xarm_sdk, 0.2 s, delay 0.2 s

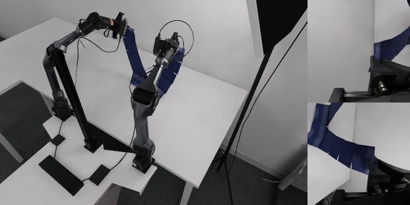R 453 -171 394, 79 33 -52, 51 11 85, 13. L 449 134 411, 87 -11 -49, -48 9 -87, 12. Camera -423 -622 1002, 58 37 -73, 55 -83 1
right.set_servo_cartesian([453.4, -171.3, 393.5, 121.3, -4.5, 109.9])
right.set_gripper_position(107)
left.set_servo_cartesian([448.8, 133.9, 411.4, -119.0, 1.5, -98.1])
left.set_gripper_position(99)

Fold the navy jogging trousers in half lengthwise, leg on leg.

right.set_servo_cartesian([488.3, -172.9, 494.1, 101.4, -1.9, 111.2])
right.set_gripper_position(0)
left.set_servo_cartesian([483.3, 134.3, 495.8, -101.8, 0.6, -99.3])
left.set_gripper_position(0)
